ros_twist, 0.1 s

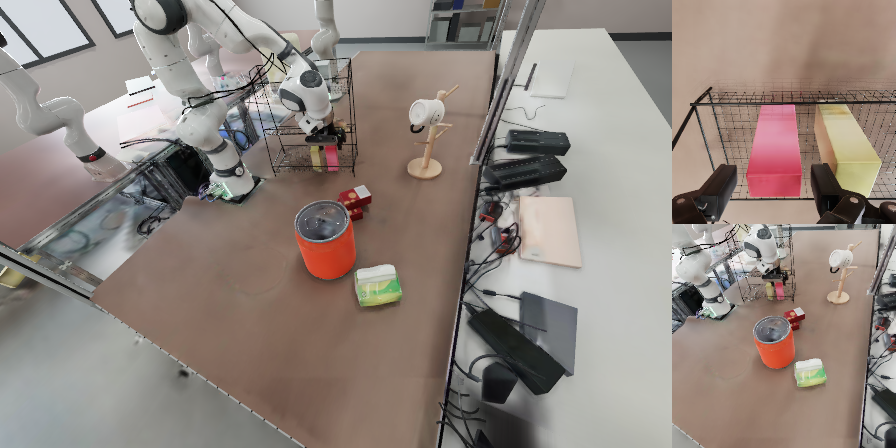R 383 250 136, -10 36 -93, -97 -26 0, 64. Camera 851 -610 748, -33 56 -76, 91 39 -11

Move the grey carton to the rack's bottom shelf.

twist: {linear: {x: 0.000, y: 0.000, z: 0.000}, angular: {x: 0.00, y: 0.00, z: 0.00}}
gripper: {position: 0.064}
